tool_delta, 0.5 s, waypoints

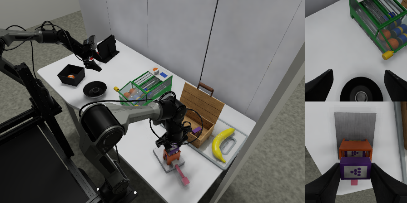R 81 711 435, 1 100 0, 88 -1 48, 43. L -269 645 875, 64 77 9, 14 0 -99, 80. Camera 836, 0 73 69, 100 0 0

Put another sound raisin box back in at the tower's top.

R502501498500501500496 L500500500500500500501
